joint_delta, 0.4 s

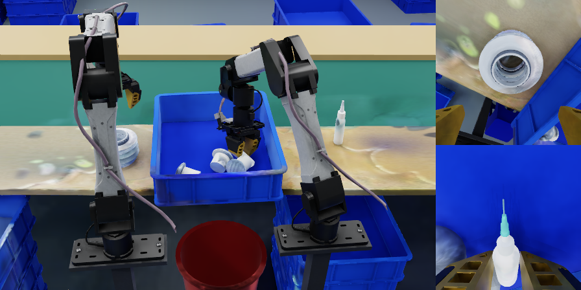R joints 20 127 93 -72 -7 -9, 319 -90 23, -31 3 -95, 45 -88 -17, 23. L joints 4 112 105 -85 0 -22, 364 254 163, -2 0 -100, 44 -90 -1, 89. Camera -766 83 857, 80 -8 -59, -9 -100 0

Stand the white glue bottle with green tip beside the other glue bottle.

R500500500501500500497 L502496508498502502501
